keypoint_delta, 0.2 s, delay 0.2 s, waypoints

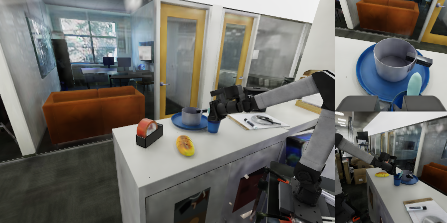R 233 350 787, -51 43 75, 80 -9 59, 5. Camera 434, 1 37 93, 100 -2 0

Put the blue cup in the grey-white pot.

R513411481495461515487462509
